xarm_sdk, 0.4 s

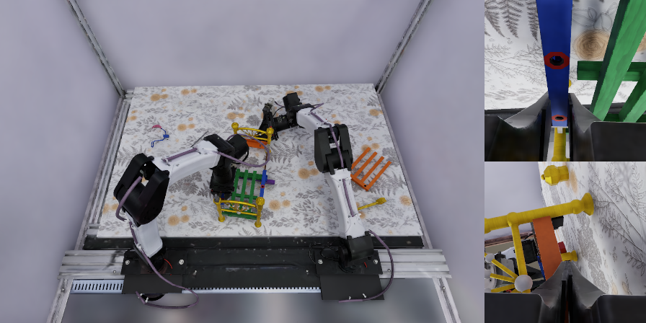R 458 -20 45, -12 95 -28, 0 -28 -96, 1. L 202 92 60, -2 0 -100, -14 -99 1, 13. Camera -180 10 949, 51 2 -86, 0 -100 -2
right.set_servo_cartesian([458.3, -20.0, 45.3, -106.2, 2.1, 6.4])
right.set_gripper_position(10)
left.set_servo_cartesian([201.9, 91.6, 59.6, 179.7, 1.3, -8.2])
left.set_gripper_position(129)

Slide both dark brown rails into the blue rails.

right.set_servo_cartesian([452.4, -17.1, 54.0, -106.3, 0.7, 5.9])
right.set_gripper_position(14)
left.set_servo_cartesian([200.2, 91.5, 59.7, 179.7, 2.2, -8.6])
left.set_gripper_position(0)
